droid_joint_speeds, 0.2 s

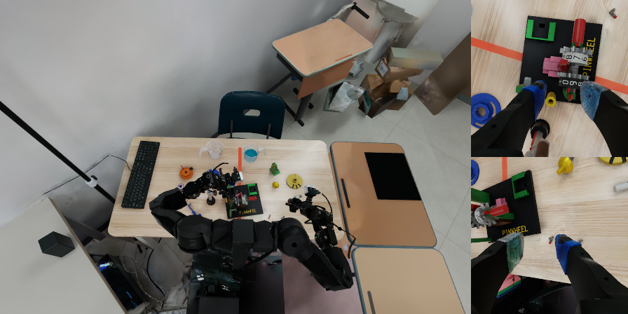R joints -47 47 31 120 79 -1 -48, 215 -236 210, 57 33 -75, -1 -91 -41, 28. L joints -46 -44 64 106 -56 -19 56, 275 27 200, 19 -53 -83, -96 -29 -3, 32. Camera -172 31 1268, 50 0 -87, 3 -100 2

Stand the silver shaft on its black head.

[0.00, 0.00, 0.00, 0.00, 0.00, 0.00, 0.00, 0.68, 0.51, -0.61, -0.16, 0.51, 0.26, 0.61, -0.57, 0.65]
